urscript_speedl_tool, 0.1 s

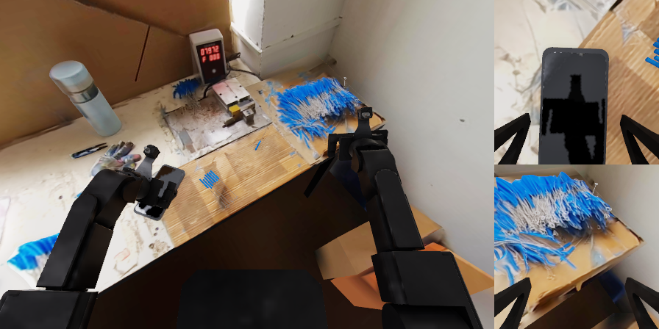R 301 511 392, 10 53 84, 99 -16 -2, 99. L -246 570 251, 13 92 38, 94 0 -33, 99. Base. Camera 600, 0 87 50, 100 0 0

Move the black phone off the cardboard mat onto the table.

speedl(in_tool([0.000, 0.000, 0.000, 0.00, 0.00, 0.00]), a=5) # right
rq_move(1) # right
speedl(in_tool([-0.015, 0.004, 0.013, -0.02, -0.04, 0.00]), a=5) # left
rq_move(2) # left
set_base([0.000, 0.000, 0.00])
